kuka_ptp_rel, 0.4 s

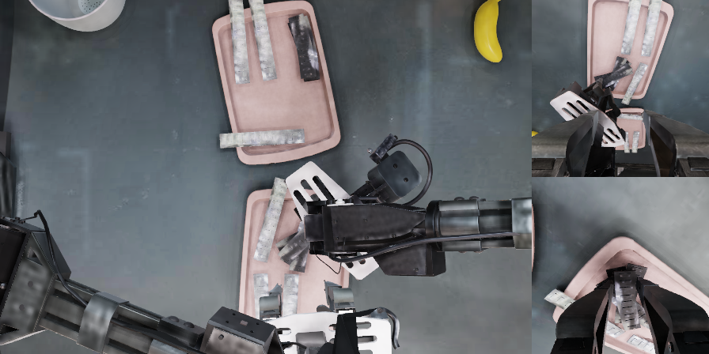R joints 5 19 15 -1 56 147, -29 -63 27, 1 -1 -100, -80 -60 0, 21. L joints -17 40 -49 15 105 68, -104 -32 181, 27 3 -96, -11 99 0, 46. Camera -8 -11 854, 5 3 -100, 2 -100 -3

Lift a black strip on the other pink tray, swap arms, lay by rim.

R: PTP_REL {A1 -0.04, A2 -1.15, A3 -0.74, A4 -0.09, A5 1.98, A6 -0.24}
R: GRIP(14.2)
L: GRIP(45.9)
